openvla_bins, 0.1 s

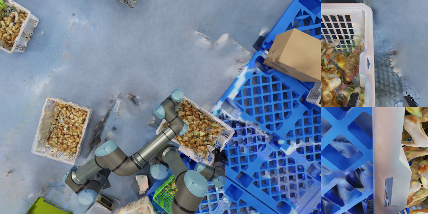R 444 311 1509, 27 -50 82, -82 -57 -8, 15. L 44 43 1456, -18 36 92, -81 -58 7, 48. Camera 1749, 1 13 -99

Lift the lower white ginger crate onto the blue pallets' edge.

128 128 128 128 129 129 0 126 127 127 128 128 128 139
